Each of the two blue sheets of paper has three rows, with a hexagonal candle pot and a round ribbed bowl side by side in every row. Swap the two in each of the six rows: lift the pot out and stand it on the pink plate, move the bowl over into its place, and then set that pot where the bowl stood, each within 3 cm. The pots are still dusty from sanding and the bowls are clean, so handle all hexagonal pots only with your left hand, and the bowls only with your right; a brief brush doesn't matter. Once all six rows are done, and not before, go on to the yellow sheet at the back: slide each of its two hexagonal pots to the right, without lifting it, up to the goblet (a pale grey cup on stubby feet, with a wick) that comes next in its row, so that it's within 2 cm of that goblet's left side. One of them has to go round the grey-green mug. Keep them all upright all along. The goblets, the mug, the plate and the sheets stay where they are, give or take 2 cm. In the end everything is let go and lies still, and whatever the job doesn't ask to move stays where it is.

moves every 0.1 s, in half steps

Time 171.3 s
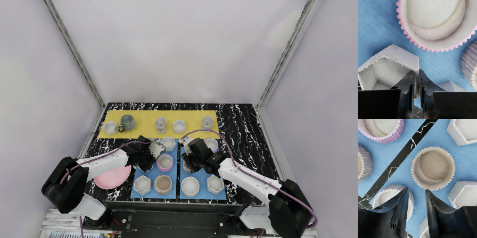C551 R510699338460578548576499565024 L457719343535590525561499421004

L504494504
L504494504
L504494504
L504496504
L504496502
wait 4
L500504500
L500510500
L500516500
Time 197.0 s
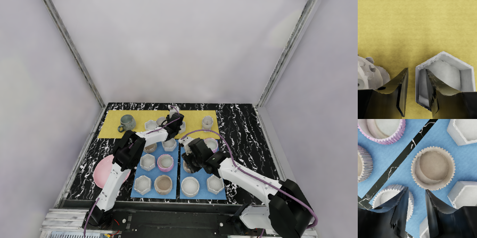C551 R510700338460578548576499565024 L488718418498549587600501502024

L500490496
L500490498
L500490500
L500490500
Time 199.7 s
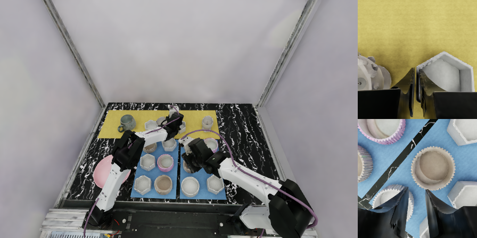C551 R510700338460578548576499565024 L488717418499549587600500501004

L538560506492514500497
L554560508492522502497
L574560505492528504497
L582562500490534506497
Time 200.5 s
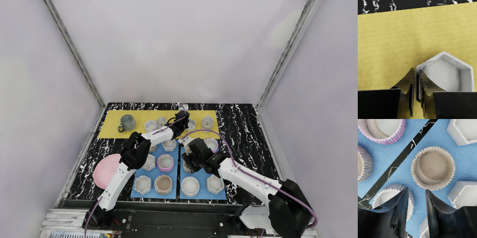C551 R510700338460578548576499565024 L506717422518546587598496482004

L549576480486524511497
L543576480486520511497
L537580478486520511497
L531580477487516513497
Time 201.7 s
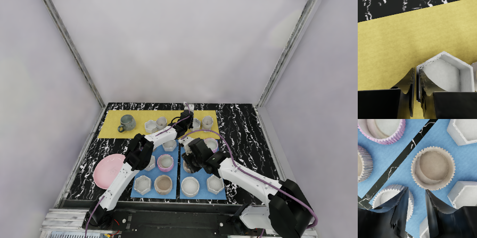C551 R510700338460578548576499565024 L515716423527545585596497471004

L513588473485510513497
L511588473485510513497
L500500500500500500497
L500500500
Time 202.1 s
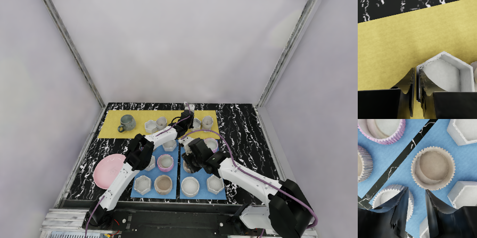C551 R510700338460578548576499565024 L515716423528544585595497470004

hold
L498504500
L498504498
L498504498
hold
L498504498
L498504498
hold
hold
L498504498
L498504498
L498504498
L498504498
hold
L498504498
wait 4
L498504500500500500514
L498504500500500500509
L498504498498500500507
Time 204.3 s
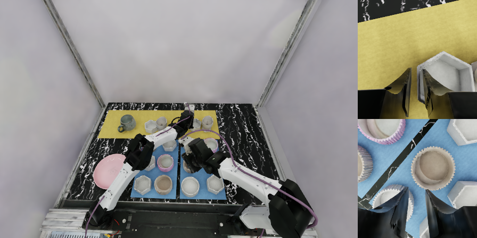C551 R510700338460578548576499565024 L515717423528544585595496471014

L500500498
hold
hold
hold
L498500500498500502512
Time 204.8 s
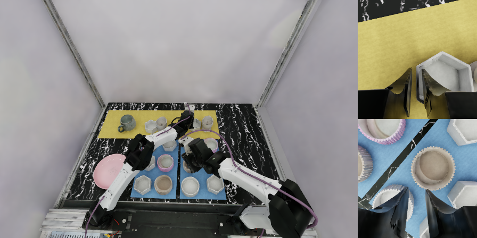C551 R510700338460578548576499565024 L516717423528544585595496471012

L498500500498500502512
L498494500498500502509
L500486502
L500478502
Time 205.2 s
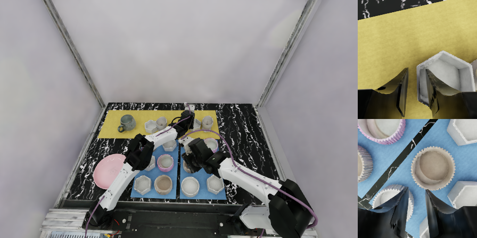C551 R510700338460578548576499565024 L515717422527546585596497471024

L500470504
L502448506506502498500
L502428506508502496500
L504386508514500493500
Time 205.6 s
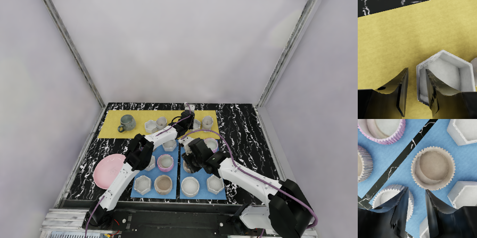C551 R510700338460578548576499565024 L514717421526549583596498471024

L507346512518500491500
L509328516523500487500
L513314519527500485500
L511334518527500485500
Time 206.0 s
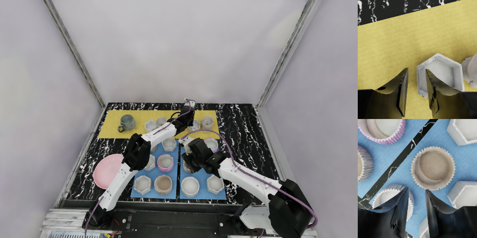C551 R510700338460578548576499565024 L514707421527549583595498470024

L509362514525500487500
L489374488524500489500
L471374467524500489500
L447370436526500489500
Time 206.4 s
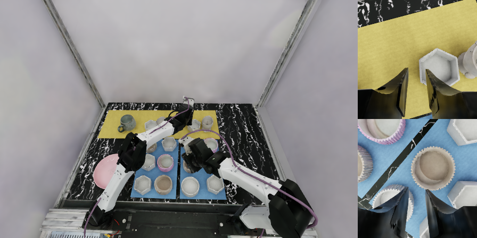C551 R510700338460578548576499565024 L510702415526550582595500470024

L441352429531498483500
L456376448531498481500
L473412471527498483500
L496438502523498485500
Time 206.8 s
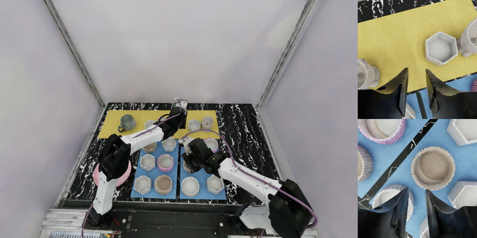C551 R510700338460578548576499565024 L502691403528547584595499469024

L501464514518496489500
L505462518518496489500
L507454520520496489500
L507456520518496489500
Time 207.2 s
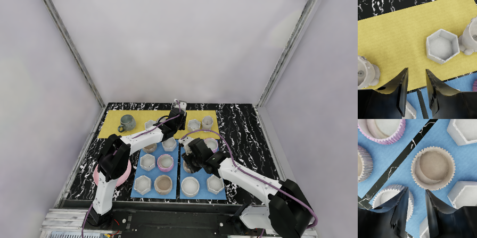C551 R510700338460578548576499565024 L501693402528547584595499469024

L507454520518496489500
L509456520518498489500
L509460516516498489500
L507468512512500491500
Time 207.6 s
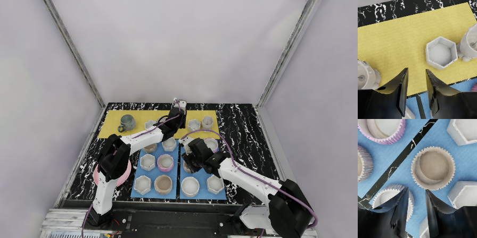C551 R510700338460578548576499565024 L502690404528541587595497470024

L504476506508500496500
L502484502
L500488500
L500492498
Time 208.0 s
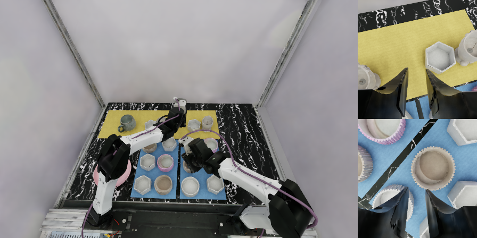C551 R510700338460578548576499565024 L502687405529538588595497470024

L500496498
hold
L500504498
L500504498
L500504498
L500504498
L500504498
L500504498
L500504500
L500504500
L500504500
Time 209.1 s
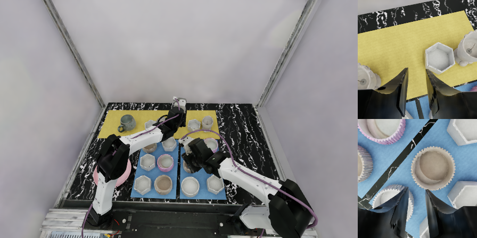C551 R510700338460578548576499565024 L502687405529538588595497470024

hold
hold
hold
hold
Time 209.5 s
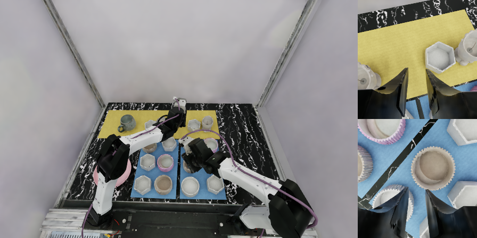C551 R510700338460578548576499565024 L502687405529539588595497470024

hold
hold
hold
hold
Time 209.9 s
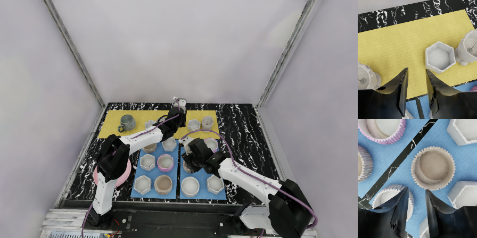C551 R510700338460578548576499565024 L502687405529539588595497470024

hold
hold
hold
hold
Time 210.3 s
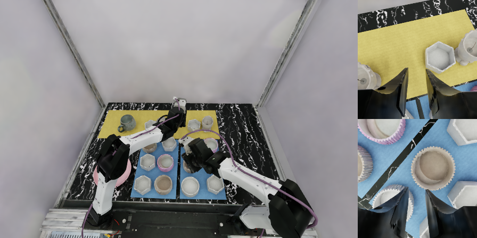C551 R510700338460578548576499565024 L502687405529539588595497470024

hold
hold
hold
hold
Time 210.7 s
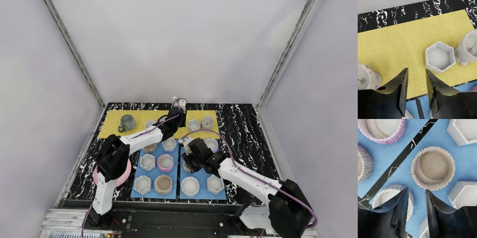C551 R510700338460578548576499565024 L502687405529539588595497470024

done
